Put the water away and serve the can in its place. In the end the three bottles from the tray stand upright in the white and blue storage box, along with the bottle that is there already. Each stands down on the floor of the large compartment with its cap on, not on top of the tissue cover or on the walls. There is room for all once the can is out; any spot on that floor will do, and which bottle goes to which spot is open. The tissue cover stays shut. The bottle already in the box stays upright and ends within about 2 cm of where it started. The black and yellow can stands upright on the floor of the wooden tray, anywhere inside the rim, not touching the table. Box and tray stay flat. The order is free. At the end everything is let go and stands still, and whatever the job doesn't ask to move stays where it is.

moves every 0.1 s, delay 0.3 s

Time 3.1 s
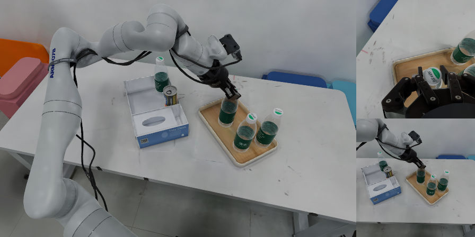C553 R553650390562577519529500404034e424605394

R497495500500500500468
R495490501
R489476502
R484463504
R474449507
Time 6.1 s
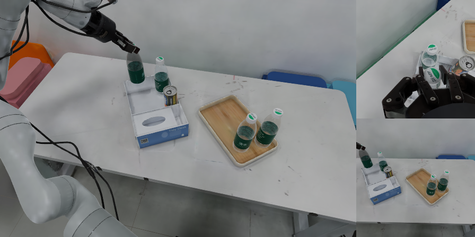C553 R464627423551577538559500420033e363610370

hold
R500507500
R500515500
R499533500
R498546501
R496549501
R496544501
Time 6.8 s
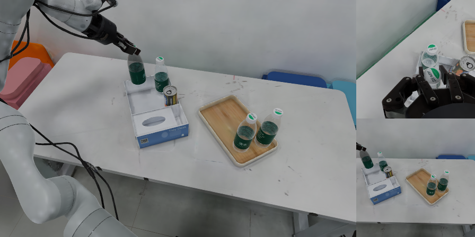C553 R464630424552576539559500419033e361612369

R497529500
R497518500
R498508500
R499504500
R500502500500499500534
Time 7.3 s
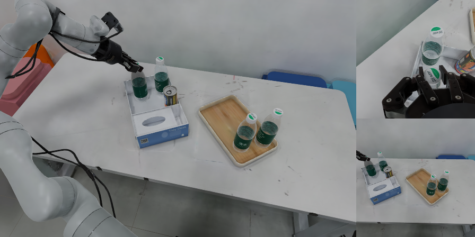C553 R464649424552576538559500420033e354621365

R500502500500499501534
R499502499499500501529
R499502499499500500510
hold
R499502499
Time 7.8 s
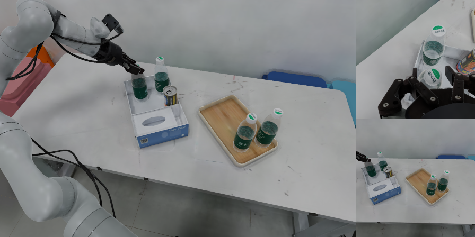C553 R464650424552576539560500420060e354622364

hold
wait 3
R499495499
R498489497
R501477488
R504469480
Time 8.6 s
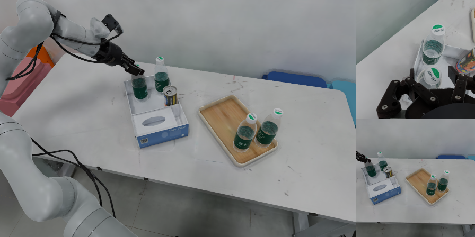C553 R463650424551577538560500420066e354621365

R517475468
R527486459
R535502455501502501519
R540512455502502501519
R538521465502502501512
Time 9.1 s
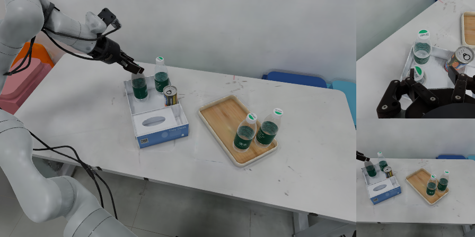C553 R467641413551577538561498421066e357617367

R534524477
R523521491
R514515498
R506507501
R502503500
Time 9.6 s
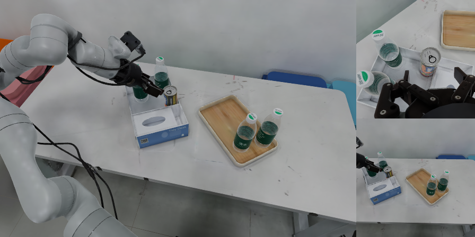C553 R485650396552576539560500420084e365610372

hold
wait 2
R503504502
R506509504
R513520509
R519529513
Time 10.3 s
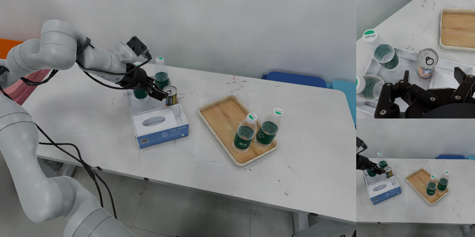C553 R487652397551576539560500420084e367610374

R518531512
R516528510
R512519507
R508514504
R504506502499500500460
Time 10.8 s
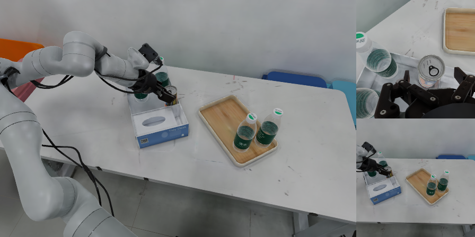C553 R494662403552576539560500420084e370613377

R501503501499500500460
R501500501500500500460
R500500500500500500460
R500500500500500500460
R500500500500500500460
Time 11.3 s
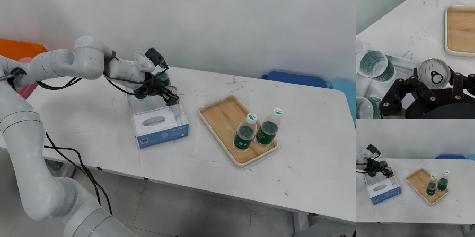C553 R497667404551577538560500420054e372614378

R498495501
R496490502
R491475505
R487461507
R490449508
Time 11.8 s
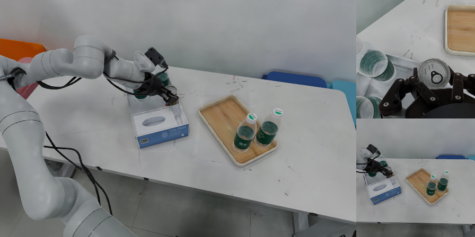C553 R496666404551577538560500420054e372613378

R493444507501501499490
R512453501501503499490
R528466495501503499490
R548484486501505499490
R561494482501507499490
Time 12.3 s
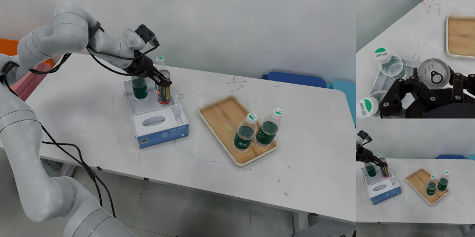C553 R492645407551577537559500419054e375607378

R567506479501508500490
R567512478501508501490
R567518477500508501490
R566520477500507501490
R557524479500505501490
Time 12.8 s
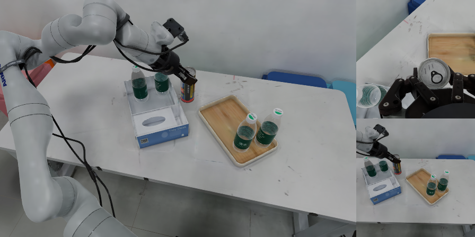C553 R520644400555577533551500414054e395599385

R549526481501503500490
R530522488
R515517492
R505508498
R502501499
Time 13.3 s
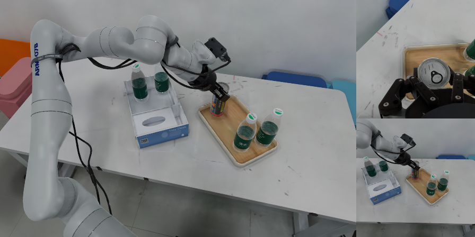C553 R544654392557577529546500411054e416597390

R502498500
R502497500
R501497500
R501497500
R501498500
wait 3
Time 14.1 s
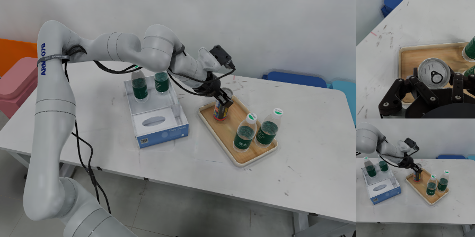C553 R546657391557577529545500411054e419598391

R500505500
R500511500
R499520500
R499524500
R498520500
R498513500
R499507501
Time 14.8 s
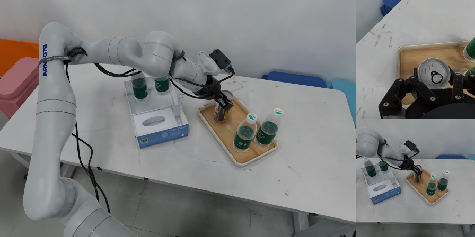C553 R547662391558576530545500411054e419600392

R500505501
R499503500499500500532
R499503500499500501532
R499502500500500501527
R499503500500500501509
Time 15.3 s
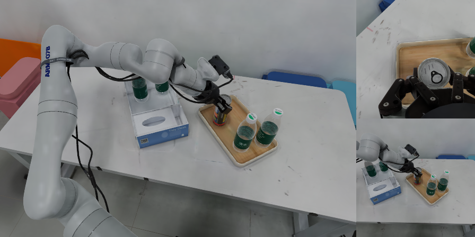C553 R547666391558576529545500411055e419603393

R499503499
R498503500
R499502500
hold
hold
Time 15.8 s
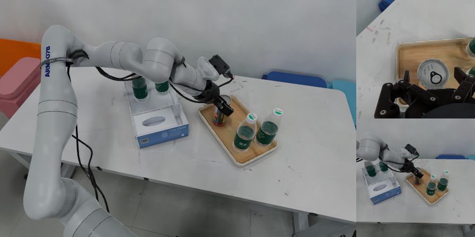C553 R547666391557577529545500411084e419603393

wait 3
R495495498
R491489496
R486472488
R482459480
R493450466501500498482
R504448455501500498482
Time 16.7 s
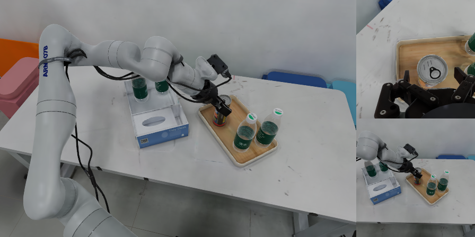C553 R543663388556578528545500411085e419598391

R516453446502501500488
R522457445
R525469451
R525479459
R519495476
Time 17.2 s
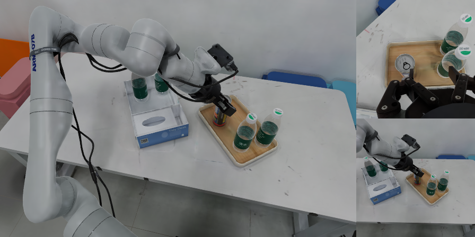C553 R544642370557577529547499412067e424584385

R516505490
R508506498
R503503499
hold
hold
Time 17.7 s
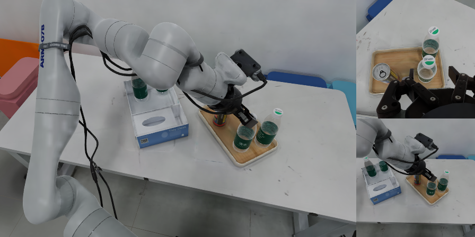C553 R553637356557577529545501411067e438573378

R503503501
R506507503
R512517506
R518525508
R517526507
R515523506
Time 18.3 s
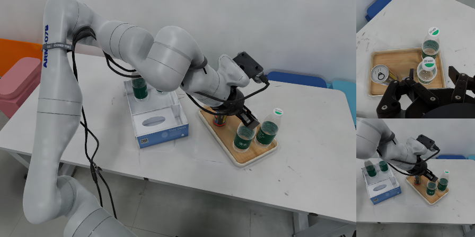C553 R556638358557577530546500411067e440574379

R511516505
R507512503
R504506501499500500460
R502502500499500500460
R500500500500500500460
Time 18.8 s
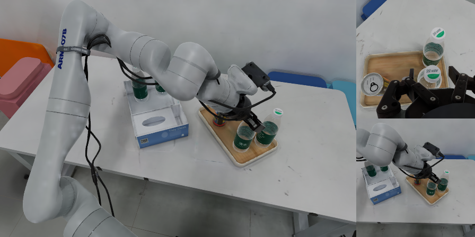C553 R563649361557577530545501411067e446580381

R500500500500501500464
R500500500500501500469
R500500500500500499469
R500500500500500500469
hold
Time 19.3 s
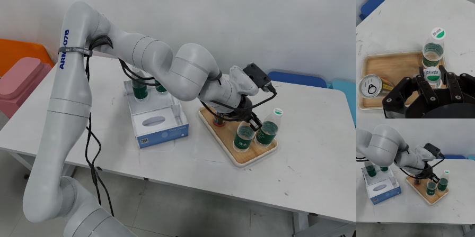C553 R564650361557577529545500411032e447581382

hold
hold
hold
R500495501
R500490502
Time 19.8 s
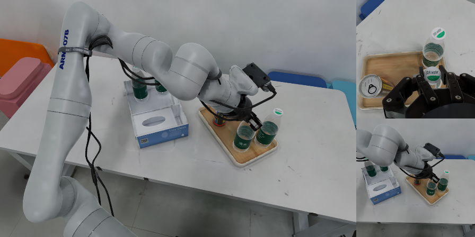C553 R563650361557577529545500411032e446581382

R496477504
R492465507
R475458514
R460458518
R449464525
R446469527500498497490
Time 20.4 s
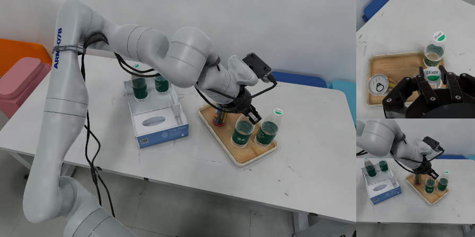C553 R560642363556578528544500410032e441579381

R444476531500498498490
R444478533
R444481535
R445483537499498498490
R446486540499498498490
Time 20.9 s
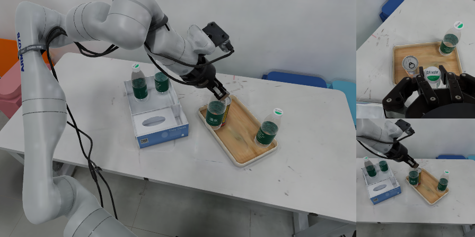C553 R534628374556578528544501410032e415581382

R447488541499498498490
R449492543
R451495544
R458501540
R465505535
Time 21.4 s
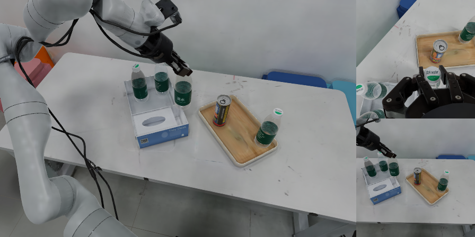C553 R507623392556578528544501410032e390592380

R479508523
R489510512
R497506504
R499501502
R501497501
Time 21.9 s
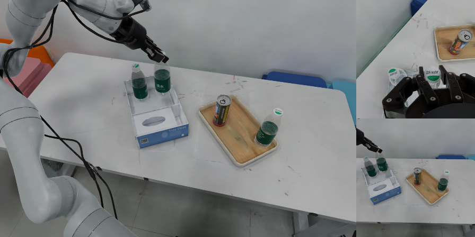C553 R490626408556577529545500411032e377602378

R501497500
R501498500
R501498500
hold
hold
hold
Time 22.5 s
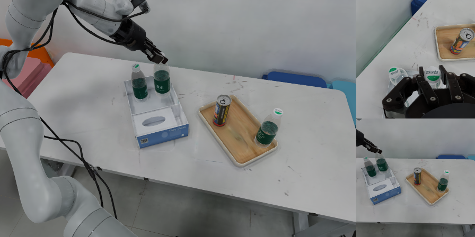C553 R490626409557577529545500411032e375605377

hold
R500507500
R500515500
R498533500
R498547501
R496549501
R496544501
R497530501
R498519501
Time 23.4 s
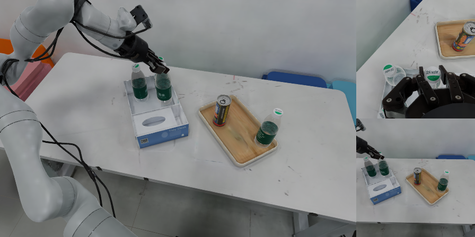C553 R490639408557577529545500411032e371610377

R499508501
R499505500
R499503500500500500535
R500503500500500500535
R499502499500500500530
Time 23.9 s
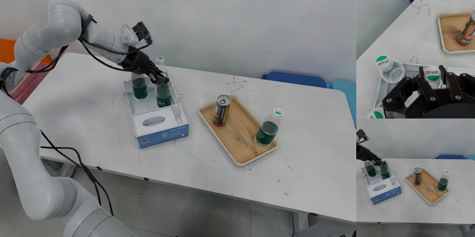C553 R490650409557577529545500411032e367615375

R498503499500500501511
R498503499
R499503499
R500502499
R500502499
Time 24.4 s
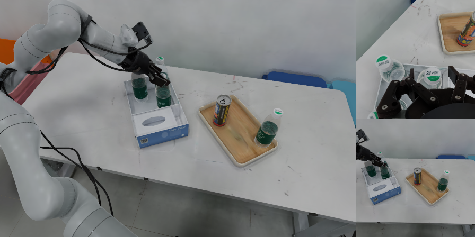C553 R490649409557576529545500411066e367615375

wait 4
R500494501
R501487502
R509471500
R517460497
R535461486
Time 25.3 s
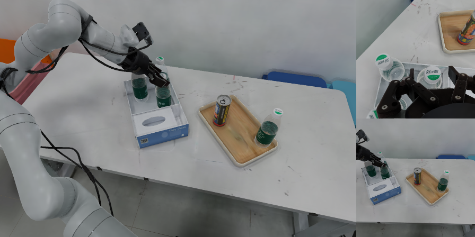C553 R489649409557577529546500411066e368614376

R548467476
R557478468501504499500
R560485464502505498500
R559494462502506498500
R559497461502507498500
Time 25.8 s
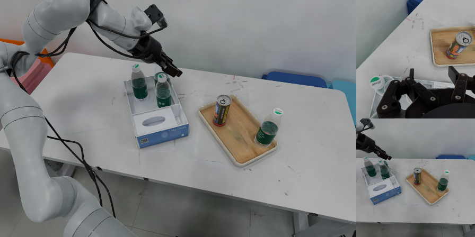C553 R504634403557577529546499411066e382602381

R558501461502507498500
R558503460502507498500
R557504460502507498500
R558505459502507498500
R558508460501506498500
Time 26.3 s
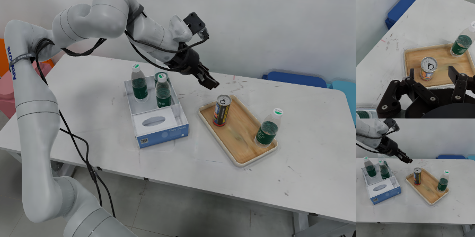C553 R536631384564573525537499407066e407592386

R558509460501505498500
R553511467501504499500
R548512472
R532512484
R520511491
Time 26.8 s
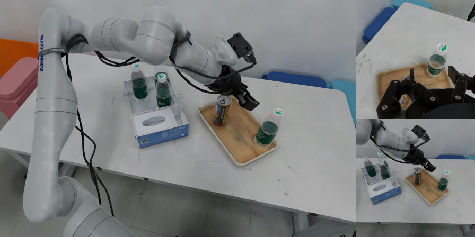C553 R564634366569569521530499405066e430587387

R509506498
R503502498
R501500500
hold
hold
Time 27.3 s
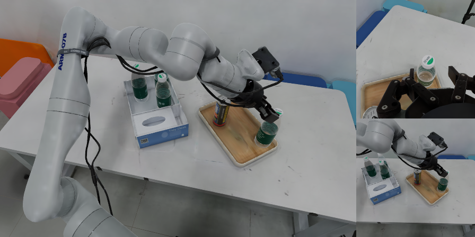C553 R574638362569570520529500404066e443586386

R504503501
R507506502
R515516504
R522522506
R521524505
R518521503
R513515502
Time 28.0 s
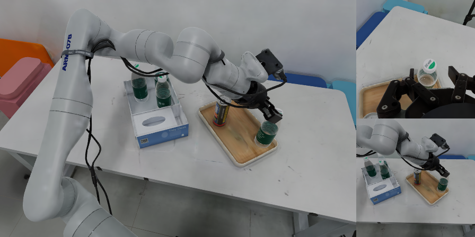C553 R578641364569569521529500404066e446588386

R509511501
R505505500500500500460
R502502500500500500460
R501500500500500500460
R500500500500500500465
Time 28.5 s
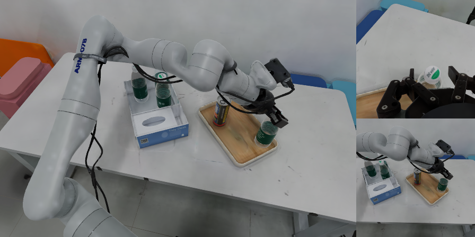C553 R585649366569569521529500404060e452593387

R500500500500500500468
R500500500500500500468
R497496501500500500468
R494491501
R483481502
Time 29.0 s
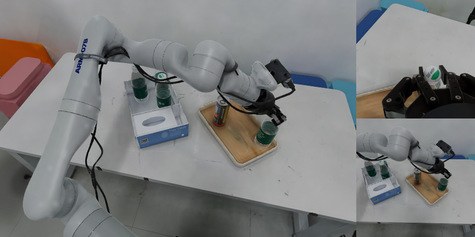C553 R585649366569569521529500404033e451592387

R474471502
R459465504
R447463505
R440465508
R438468510
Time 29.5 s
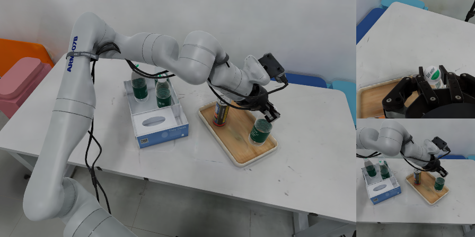C553 R577644365568571520528500404033e444590387

R436473511
R435474512
R434477514
R434479516
R434482518
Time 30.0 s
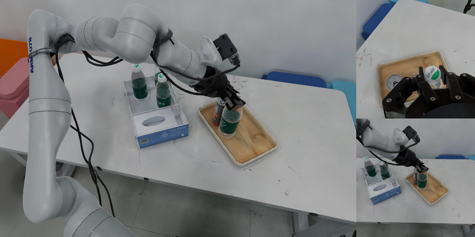C553 R546631366568571520528500404033e416588386

R435483519
R435485523
R435486525
R436489529499498498490
R438491531
